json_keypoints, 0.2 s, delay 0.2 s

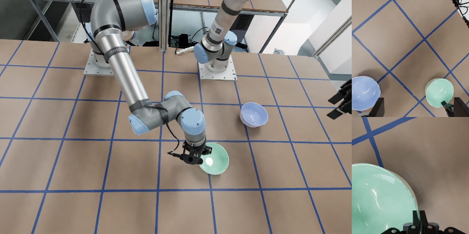R 642 174 68, 7 23 -97, -29 -93 -24, 4. L 607 520 424, 18 -16 -97, 73 -64 24, 87. Camera 861 7 820, -48 8 -87, 2 100 8
{"right": {"points": [634.0, 145.7, 184.5, 645.9, 184.6, 71.0, 639.0, 162.7, 65.2]}, "left": {"points": [585.1, 538.6, 540.6, 646.4, 485.5, 437.2, 567.8, 553.6, 411.2]}}

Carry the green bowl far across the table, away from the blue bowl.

{"right": {"points": [633.9, 145.5, 244.5, 645.3, 182.7, 130.5, 639.5, 164.2, 125.6]}, "left": {"points": [585.1, 538.7, 540.5, 646.3, 485.4, 437.1, 567.7, 553.4, 411.0]}}
